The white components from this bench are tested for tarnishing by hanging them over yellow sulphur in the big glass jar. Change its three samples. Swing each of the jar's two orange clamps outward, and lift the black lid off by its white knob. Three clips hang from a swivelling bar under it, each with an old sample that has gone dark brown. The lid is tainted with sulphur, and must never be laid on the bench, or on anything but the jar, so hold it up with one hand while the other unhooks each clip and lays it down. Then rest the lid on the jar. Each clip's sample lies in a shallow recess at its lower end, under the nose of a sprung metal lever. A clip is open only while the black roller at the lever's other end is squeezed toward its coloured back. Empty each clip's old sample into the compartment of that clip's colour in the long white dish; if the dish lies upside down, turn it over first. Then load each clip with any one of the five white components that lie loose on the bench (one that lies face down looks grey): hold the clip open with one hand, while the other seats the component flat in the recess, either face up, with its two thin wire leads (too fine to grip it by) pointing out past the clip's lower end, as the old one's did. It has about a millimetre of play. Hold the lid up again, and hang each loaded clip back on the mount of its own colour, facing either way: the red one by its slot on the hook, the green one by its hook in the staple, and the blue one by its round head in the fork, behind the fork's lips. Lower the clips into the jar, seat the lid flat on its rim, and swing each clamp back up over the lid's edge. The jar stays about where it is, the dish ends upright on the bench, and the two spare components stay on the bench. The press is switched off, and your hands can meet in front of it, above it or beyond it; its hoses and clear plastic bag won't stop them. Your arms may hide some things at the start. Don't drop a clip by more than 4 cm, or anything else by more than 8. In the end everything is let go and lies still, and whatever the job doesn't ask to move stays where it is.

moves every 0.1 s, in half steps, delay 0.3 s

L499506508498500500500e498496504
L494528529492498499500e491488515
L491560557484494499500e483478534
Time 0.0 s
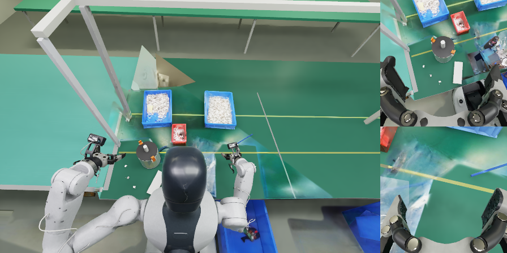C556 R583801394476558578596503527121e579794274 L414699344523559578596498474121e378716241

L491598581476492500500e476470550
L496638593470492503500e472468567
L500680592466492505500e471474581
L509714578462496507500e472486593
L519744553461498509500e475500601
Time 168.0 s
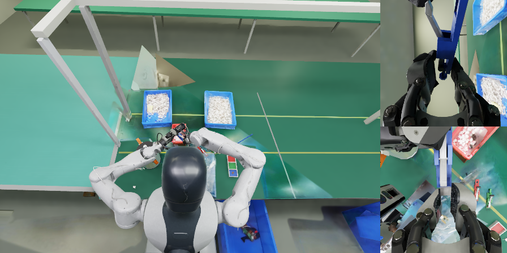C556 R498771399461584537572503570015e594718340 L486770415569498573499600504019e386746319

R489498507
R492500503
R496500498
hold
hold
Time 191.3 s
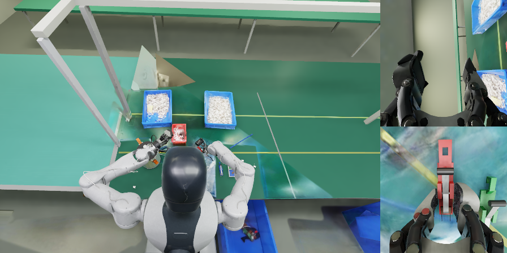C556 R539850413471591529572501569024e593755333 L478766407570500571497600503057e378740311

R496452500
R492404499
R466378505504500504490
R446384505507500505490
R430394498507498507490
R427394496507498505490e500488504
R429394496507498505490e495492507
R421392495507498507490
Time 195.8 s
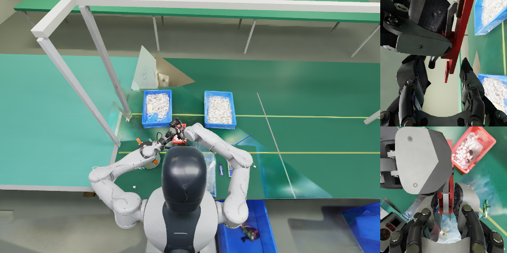C556 R489769408460583540572501570024e582734345 L486767415569497572499600505045e386745319

L502512496496502502483
L502506496498502500490
L502504496500502500493
L502504496500502500495
L504504496498502500495
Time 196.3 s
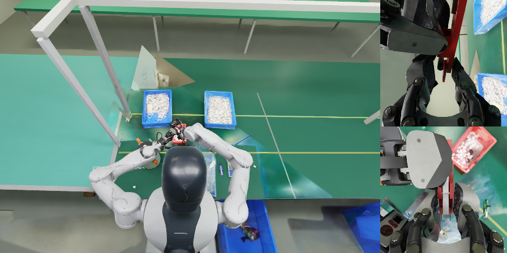C556 R489769408460583540571501570024e582734345 L486769416569498573498600505020e386745319

L504504496498502500495
L504504496500502500505
L502504496
L504504496
L504504496
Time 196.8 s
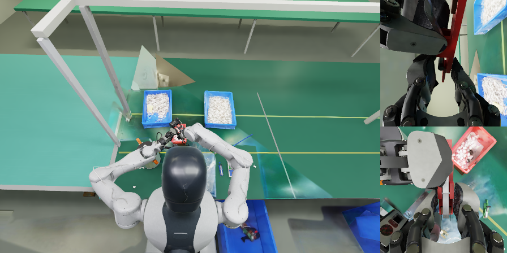C556 R489769408460583540571501570024e582734345 L486768416569498572499600505019e386745319

L504504496
L504504496
L504504496
L504504496
L502504496
L502504496
L502504496
L502504496
L502504496
L502504498
L502502498
L502502498
L502502498
L502502498
L502502498
L502502498
R500500502500500500507 L502502498
L502502498
L502502498
L502502498
L502502498
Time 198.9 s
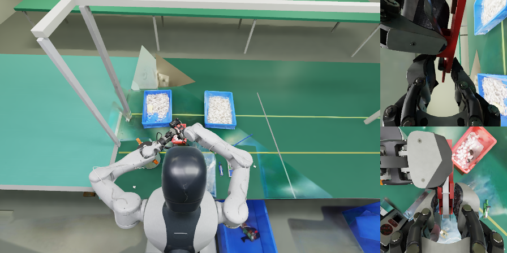C556 R489769408460583540571501570024e582734345 L485769416569497572499600505019e386745319

R500500500500500500514 L502502498
R500500500500500500513 L502502498
R500500500500500500508
R498500496 L500496502
R498500496 L500496502
R498502496
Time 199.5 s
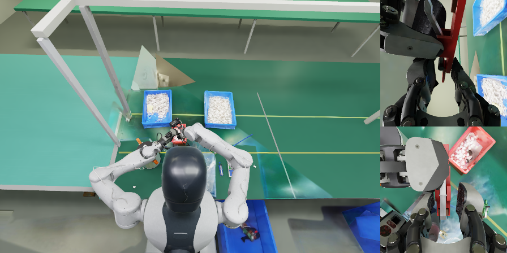C556 R490769409460583540572500570035e582734345 L486769415570498572498600505019e386745319

R498502496 L500498502500498500490
R498500496
R497502494
R497502494
R498502496
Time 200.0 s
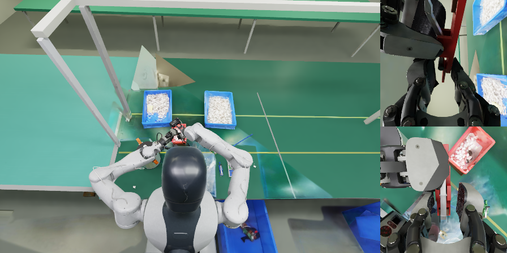C556 R489769409460582540572500570036e582734345 L486769415569498572498600504019e386745319

R498502496
R500502496
R500502496
R498502496
R498502496
R498502496
R498502496
R500502496
R500502496
R500502496
R500502496
R500502496
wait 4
R511504487
R520508478
R522510478498500498500
R521508482
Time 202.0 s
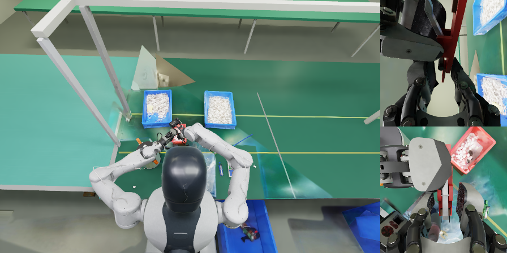C556 R489768408460582540571500570036e582734344 L486769415569498572498600505019e386745319

R515506485
R513506487e518488494
R511506489e516484495
R514504495500502498500
R513502493
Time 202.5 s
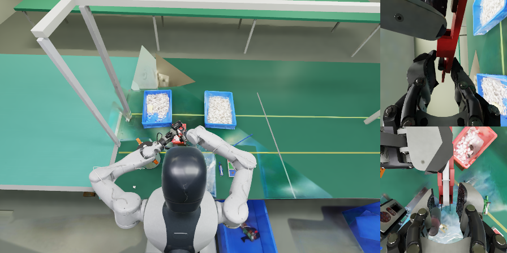C556 R493770403460583539571501570036e587735343 L486769415569498572498600505019e386745319

R511502491
R508502495
R504502498
hold
hold
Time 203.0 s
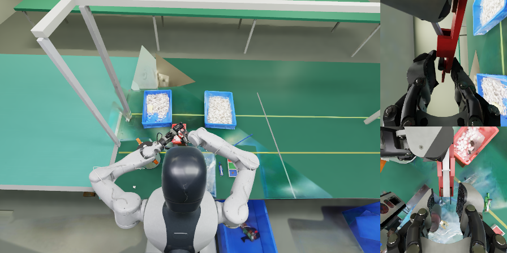C556 R496771401461583539572501570036e590733341 L486769415569498572498600505019e386745319

R500502500498500500485
R500502500498500500485
R500502500500500500490
hold
hold
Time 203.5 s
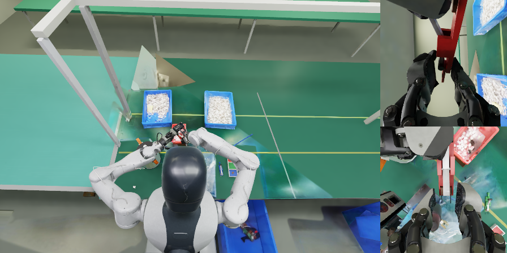C556 R496771401461583539572501570027e590733341 L486769415569498572498600504019e386745319

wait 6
R500498502
R498498504498500502500
R498500504
R498504502
R498506500
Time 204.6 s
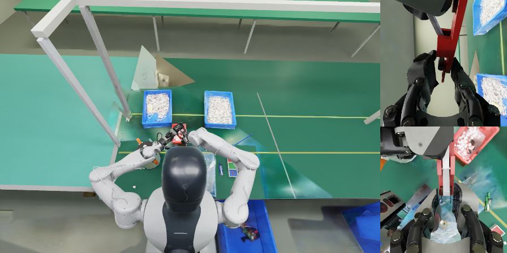C556 R496771401461583539572501570022e590733341 L486769415569498572498600504019e386745319

R498506500
R498504500500500500479e502490500
R498504500500500500479e502488500
R500500500502500500485
R502498502502500500485
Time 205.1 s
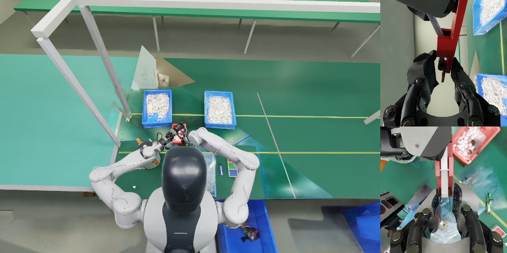C556 R496772401460583538572503570019e591734341 L486769415569498572498600504019e386745319

R502498500500500500485
R500500502
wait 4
R502492500
R502486498
R505488493
R511492489
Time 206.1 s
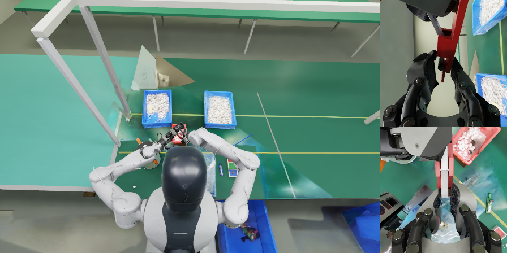C556 R496772401460583539572502570016e591733341 L486769415569498572498600504019e386745319

R524498478
R533502469
R541506460
R544508456
R554520473498500498490
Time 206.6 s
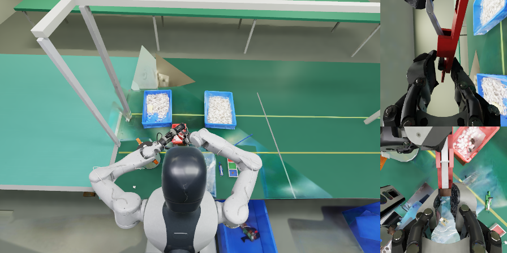C556 R499770398460583539572502570016e594732339 L486769415569498572498600505019e386745319

R564534492
R569542504498502496490
R544528502
R542526502
R551532504498498498490
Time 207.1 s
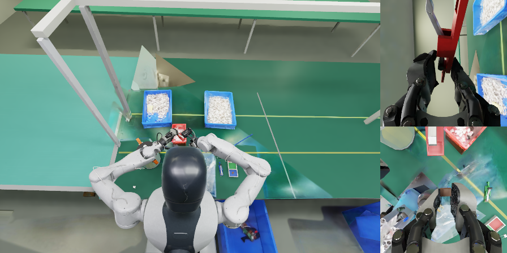C556 R511775393460583538571502570016e605734332 L486769415569498572498600505019e386745319

R569544504
R545528504
R544528502498504498490
R551534504498502498490
R567544504496502496490
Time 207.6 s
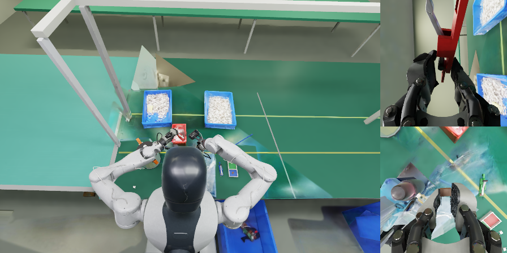C556 R523783393462585537571502570016e612736325 L486769415569498572498600505019e386745319

R544528502
R544526502
R553532503500500498490
R571544504496502496490
R544528502
